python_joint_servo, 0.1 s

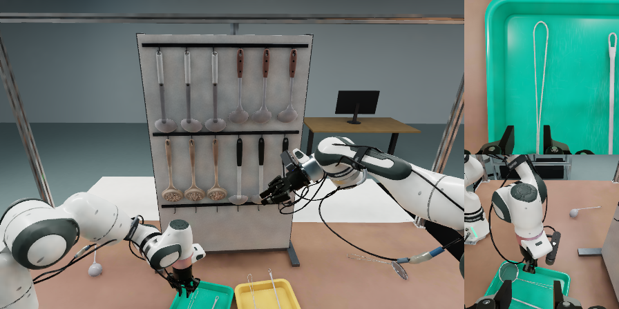R joints 32 -17 -3 -116 53 118 -80, 416 -107 546, -2 81 -59, 100 2 -1, 42. L joints -27 5 -15 -139 6 144 -36, 362 203 121, 1 2 -100, -20 -98 -2, 30. Camera -394 -2 1057, 92 1 -38, 2 -100 0
right.servo_j([0.557, -0.292, -0.051, -2.016, 0.917, 2.062, -1.392])
right.gripper.move(0.042)
left.servo_j([-0.471, 0.088, -0.270, -2.434, 0.107, 2.513, -0.626])
left.gripper.move(0.030)

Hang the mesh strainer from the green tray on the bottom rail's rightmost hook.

right.servo_j([0.562, -0.324, -0.069, -2.052, 0.970, 2.067, -1.431])
right.gripper.move(0.043)
left.servo_j([-0.467, 0.114, -0.270, -2.432, 0.080, 2.549, -0.594])
left.gripper.move(0.031)
